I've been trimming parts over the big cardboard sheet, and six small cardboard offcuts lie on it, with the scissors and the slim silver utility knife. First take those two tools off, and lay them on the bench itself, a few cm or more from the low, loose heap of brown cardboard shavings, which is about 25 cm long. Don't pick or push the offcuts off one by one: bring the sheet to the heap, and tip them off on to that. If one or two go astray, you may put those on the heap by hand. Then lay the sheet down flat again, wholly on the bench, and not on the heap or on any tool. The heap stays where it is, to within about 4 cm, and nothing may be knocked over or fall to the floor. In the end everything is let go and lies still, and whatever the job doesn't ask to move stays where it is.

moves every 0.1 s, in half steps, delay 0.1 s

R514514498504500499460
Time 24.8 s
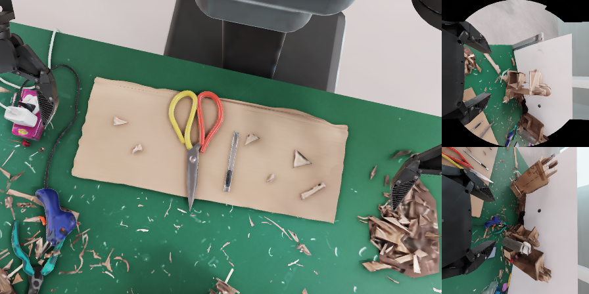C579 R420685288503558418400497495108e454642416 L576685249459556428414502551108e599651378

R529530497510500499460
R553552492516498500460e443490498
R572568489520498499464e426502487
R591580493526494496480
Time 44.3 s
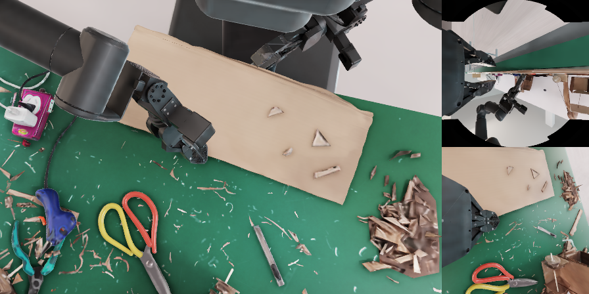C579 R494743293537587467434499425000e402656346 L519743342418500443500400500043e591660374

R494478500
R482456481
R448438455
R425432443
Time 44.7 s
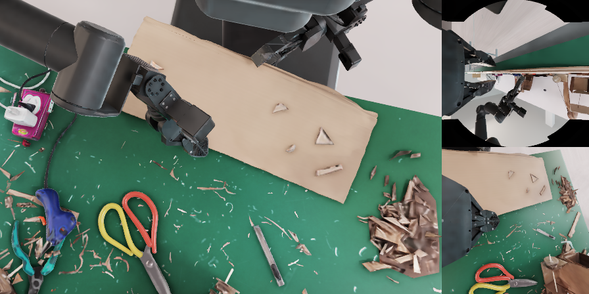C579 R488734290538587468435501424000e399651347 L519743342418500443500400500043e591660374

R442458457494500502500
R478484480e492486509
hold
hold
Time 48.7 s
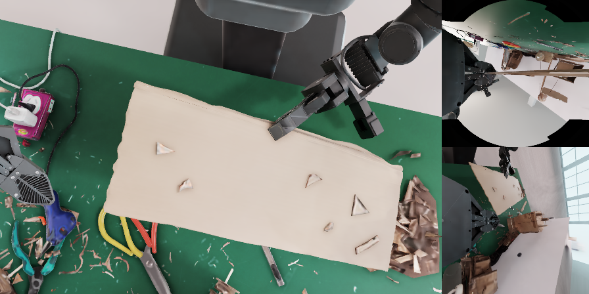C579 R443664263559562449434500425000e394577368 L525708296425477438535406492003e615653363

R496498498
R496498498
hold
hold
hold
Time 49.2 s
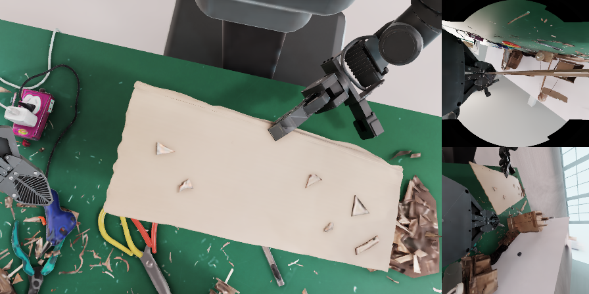C579 R443664262558563448434500425000e394577368 L525707296425477438535407493003e615653363

hold
L504500502500498503498
L508500506501498507498
L505500506502500506498
L504500505501500504498
L503496503
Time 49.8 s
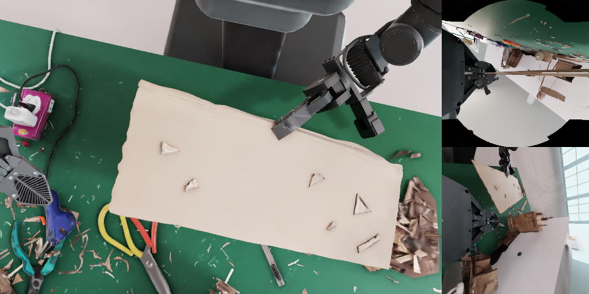C579 R443664262558563448434500425000e394577368 L527707296426474438539408493003e615654363

L500498503
L500496503503500503498
L501494502
L501494502
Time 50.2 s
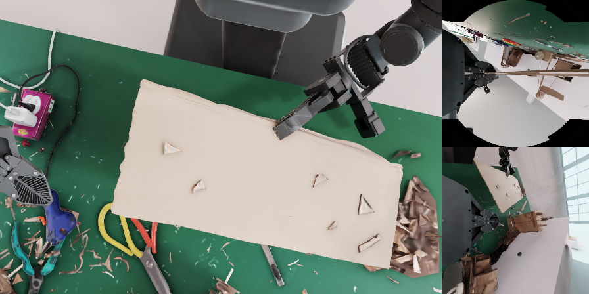C579 R443664262558563448434500425000e394577368 L527706296427473437540409492003e615654363

L501494502500500503498
L501494502
L501496502500500503498
hold
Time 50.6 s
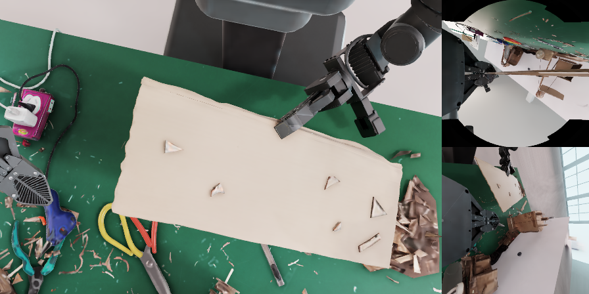C579 R443664262558563448434500425000e394577368 L527705296427472437542409493003e615653363

hold
hold
hold
hold
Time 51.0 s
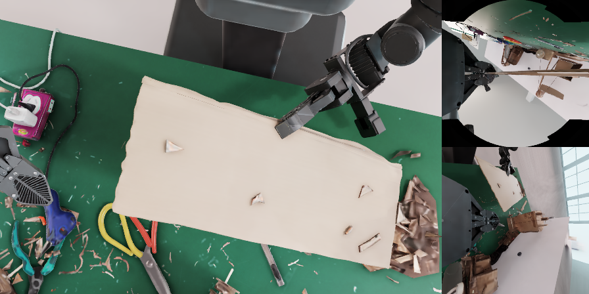C579 R443664262558563448434500425000e394577368 L527705296427472437542409493003e615654363

hold
hold
hold
hold
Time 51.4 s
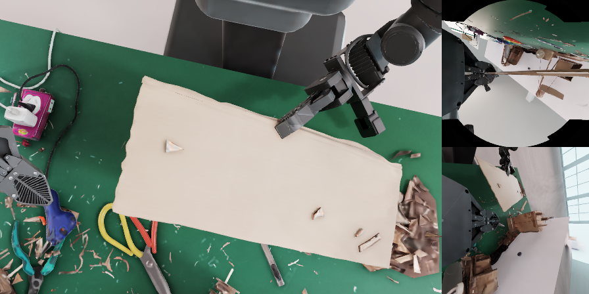C579 R443664262558563448434500425000e394577368 L527705296427472437542409493003e615654363

hold
hold
hold
hold
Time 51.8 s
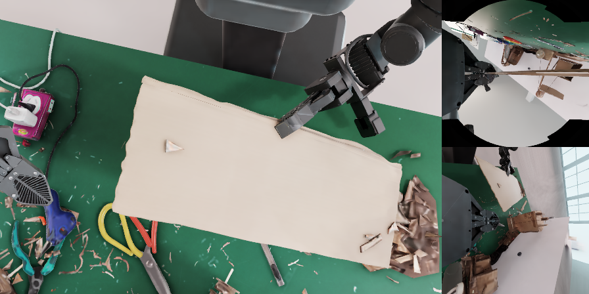C579 R443664262558563448434500425000e394577368 L527705296427472437542409493003e615654363

hold
hold
hold
hold
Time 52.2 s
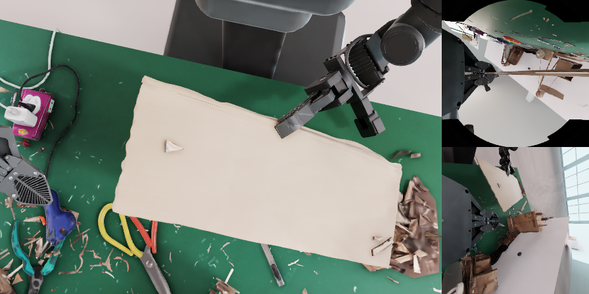C579 R443664262558563448434500425000e394577368 L527705296427472437542409493003e615654363

hold
hold
hold
hold
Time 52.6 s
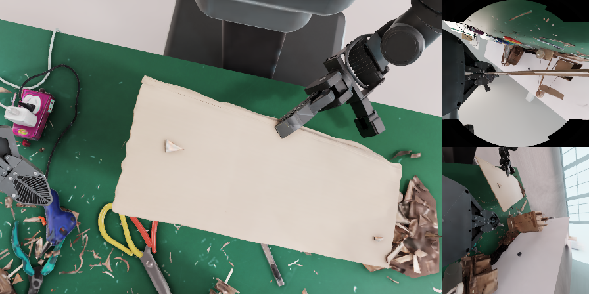C579 R443664262558563448434500425000e394577368 L527705296427472437542409493003e615654363

hold
hold
hold
hold
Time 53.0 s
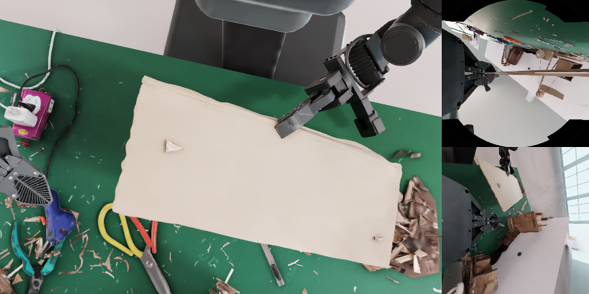C579 R443664262558563448434500425000e394577368 L527705296427472437542409493003e615654363

hold
hold
L502498499501500502498
L503496500
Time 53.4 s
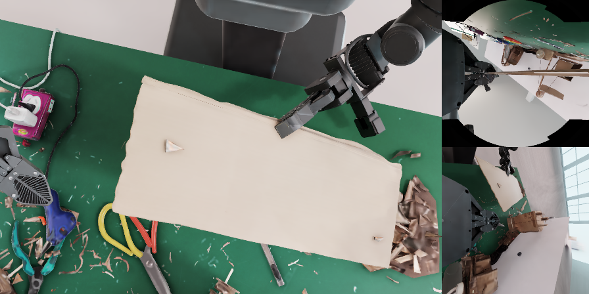C579 R443664262558563448434500425000e394577368 L527705296428472437542410492003e615653363

L503494500501502502498
L503492500503502503498
L503492497
L503492497503500503498
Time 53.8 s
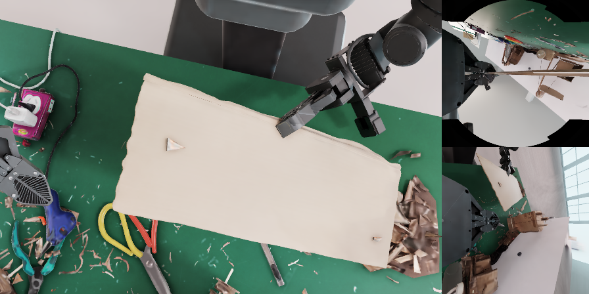C579 R443664262558563448434500425000e394577368 L528704296427471438543410491003e616653362

L503492497
L503494500
L503496500
hold
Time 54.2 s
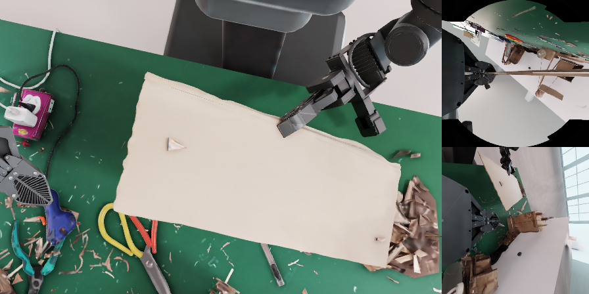C579 R443664262558563448434500425000e394577368 L528703296427471438544411490003e617652362

hold
hold
hold
hold
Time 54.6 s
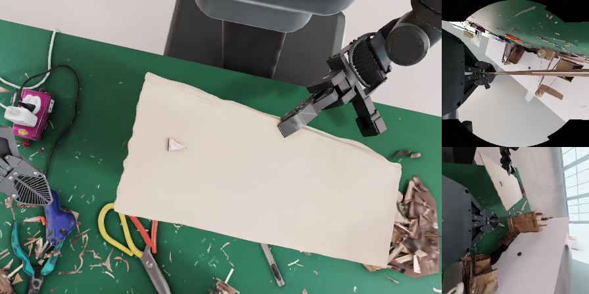C579 R443664262558563448434500425000e394577368 L528703296428471437544411490003e617652362

hold
hold
hold
hold
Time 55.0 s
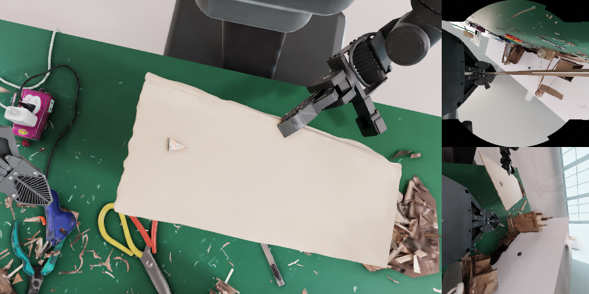C579 R443664262558563448434500425000e394577368 L528703296428471437544411490003e617652362

hold
hold
L502498499501502502498
L502496499
L503494497500500503498
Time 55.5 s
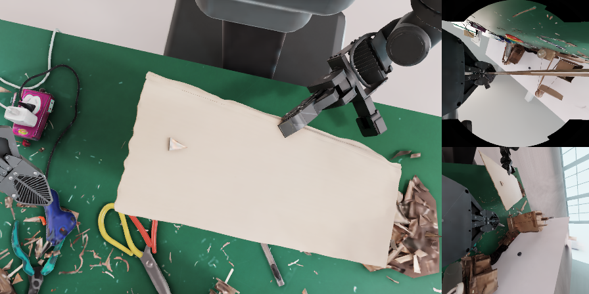C579 R443664262558563448434500425000e394577368 L528702296427471438545411489003e617652362

L503494497
L502496499
L502496499501500502498
L502494499
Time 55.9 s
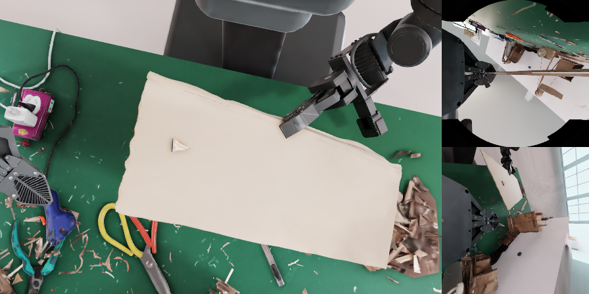C579 R443664262558563448434500425000e394577368 L529701296428470437546412489003e617652362

L503494500501500504498
L504494499
L503496497
L502496499
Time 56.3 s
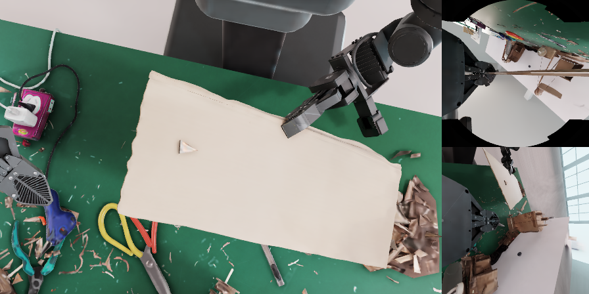C579 R443664262558563448434500425000e394577368 L530700295429469437547413489003e618652362

L502496499500502503498
hold
hold
hold
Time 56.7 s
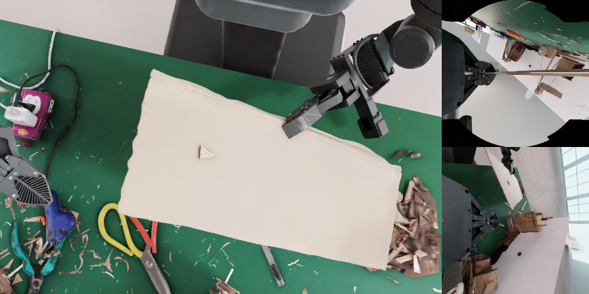C579 R443664262558563448434500425000e394577368 L530700295428468438548413489003e618652361

hold
hold
hold
hold
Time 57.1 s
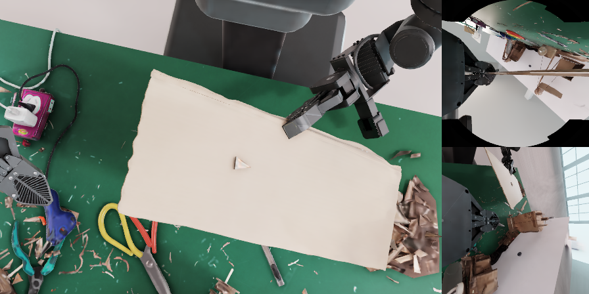C579 R443664262558563448434500425000e394577368 L530700295428468438548413489003e618652361

hold
hold
hold
hold
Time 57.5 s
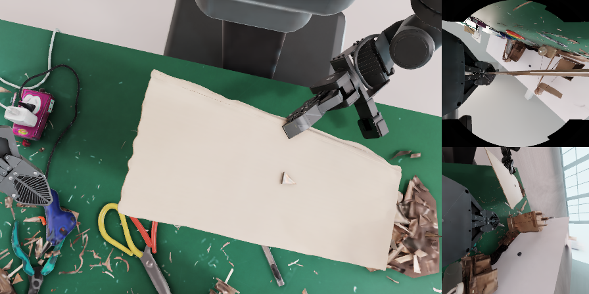C579 R443664262558563448434500425000e394577368 L530700295428468438548413489003e618652361

hold
hold
hold
hold
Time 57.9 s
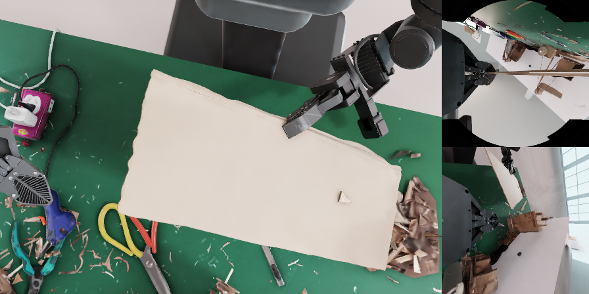C579 R443664262558563448434500425000e394577368 L530700295428468438548413489003e618652361

hold
hold
hold
hold
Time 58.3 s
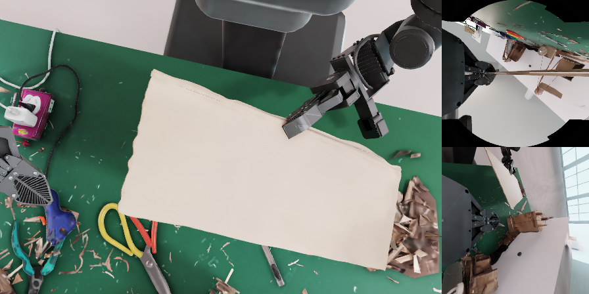C579 R443664262558563448434500425000e394577368 L530700295428468438548413489003e618652361

hold
hold
hold
L486506512500500494498
L471514522502502487498
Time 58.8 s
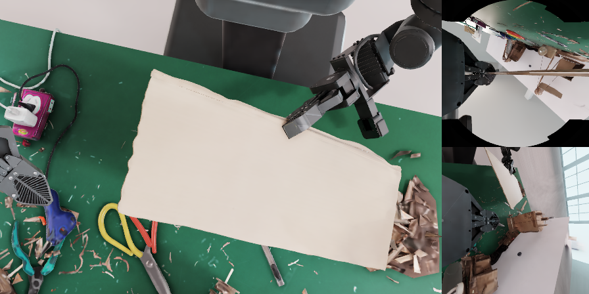C579 R443664262558563448434500425000e394577368 L528701296427471438546412488003e617651363

L450526540503504479498
L436536552502506475498
L433546560504508471498
L436554560507508465498
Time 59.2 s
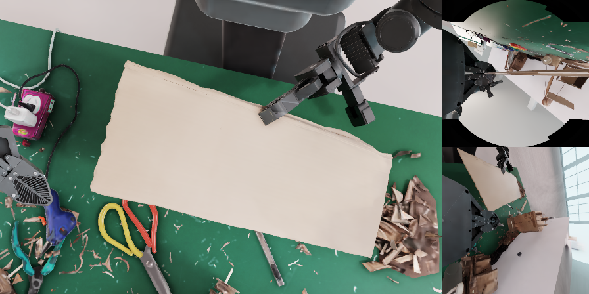C579 R443664262558563448434500425000e394577368 L517709306420486442528405485003e614650368

L441556561507508465498
L444554561507508468498
L455552549505506472498e460494537
L466548540505504478498e461496531
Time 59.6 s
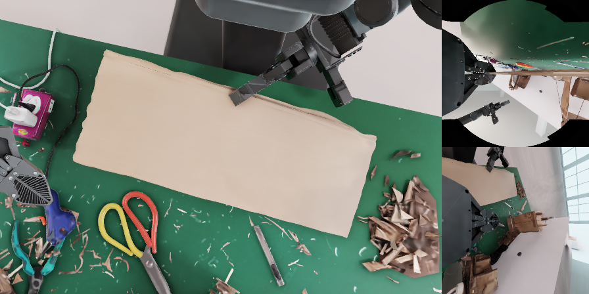C579 R443664262558563448434500425000e394577368 L504722319416510447502402479003e607649374

L482548526504502483498
L495546515501500489498
L498534507501500492498
L498522504
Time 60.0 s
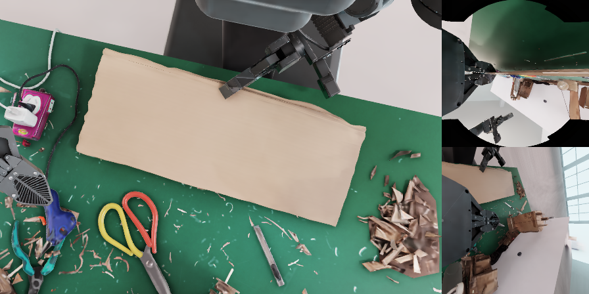C579 R443664262558563448434500425000e394577368 L503730322416517448494403477003e603650377

L500510500
hold
hold
hold
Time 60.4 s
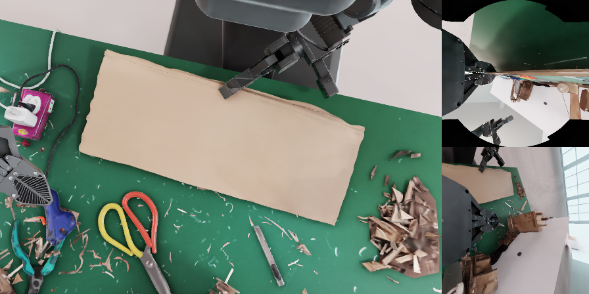C579 R443664262558563448434500425000e394577368 L503731322416518448494403477003e603650377

hold
L500506500513500494523
L500512503528500492523
L502510506532500491518
L504512505532500491507
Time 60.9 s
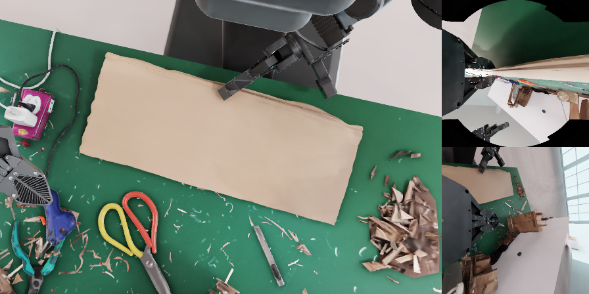C579 R443664262558563448434500425000e394577368 L502734323418531452488408461023e604648377

L505508509528500492500
L509508513523500493500
L516504531513500497500
L522500547
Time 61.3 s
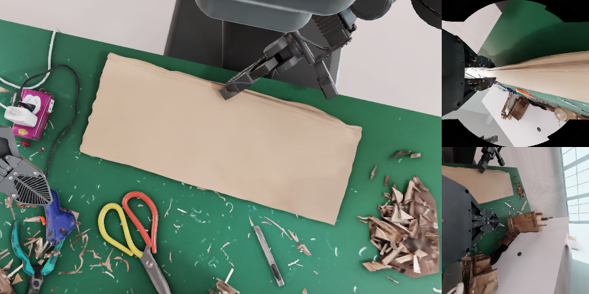C579 R443664262558563448434500425000e394577368 L504735327419541457485416448025e607643379

L531492552
L532484544
L523486527
L533466517
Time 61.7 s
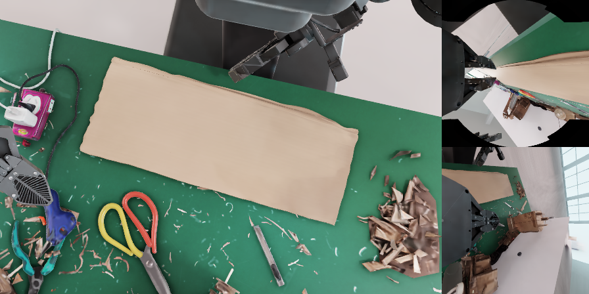C579 R443664262558563448434500425000e394577368 L509733334419541458485417447025e610637380

L546444514
L532462510
L512490505
L503500500
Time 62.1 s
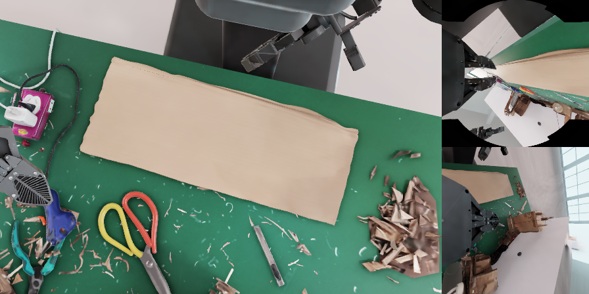C579 R443664262558563448434500425000e394577368 L514725335419541458485416447025e615630379

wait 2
R500500500499500498540
R500500500499500498540
R500502500500500500540
R502500499500500500535
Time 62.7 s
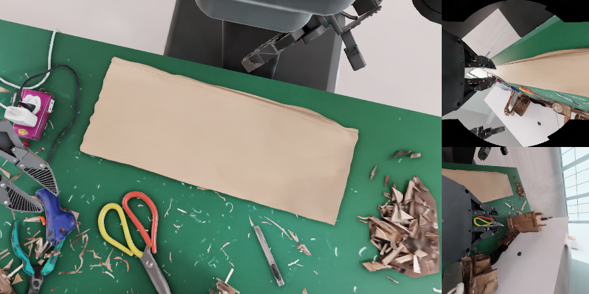C579 R443664262559562448434500425038e394577368 L515726335419542458485417447025e615630379

R500500500500500500523
R501500502500500500513
hold
hold
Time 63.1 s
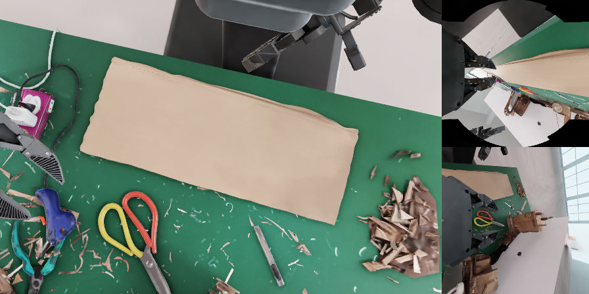C579 R443664262559562448434500425060e394577368 L515726335419542458485417447025e615630379

hold
hold
hold
hold
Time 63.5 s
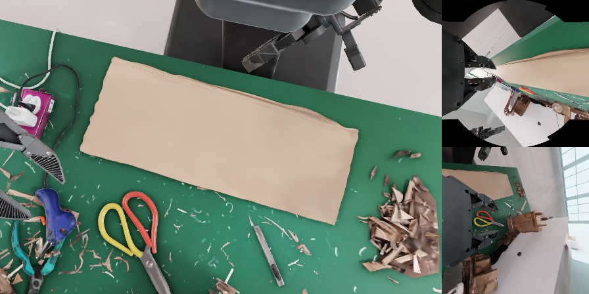C579 R443664262559562448434500425061e394577368 L515726335419542458485417447025e615630379

hold
hold
hold
hold
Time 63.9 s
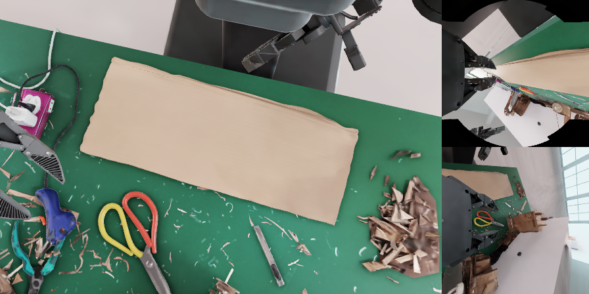C579 R443664262558562448434500425061e394577368 L515726335419542458485417447025e615630379

hold
hold
hold
hold
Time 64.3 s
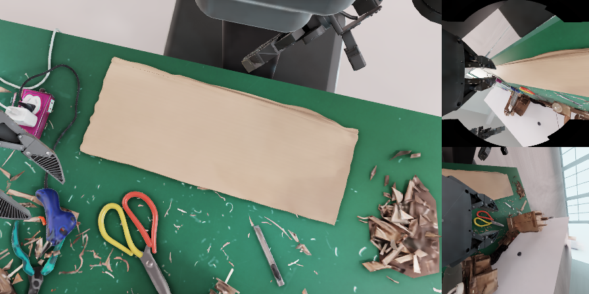C579 R443664262558562448434500425061e394577368 L515726335419542458485417447025e615630379

done
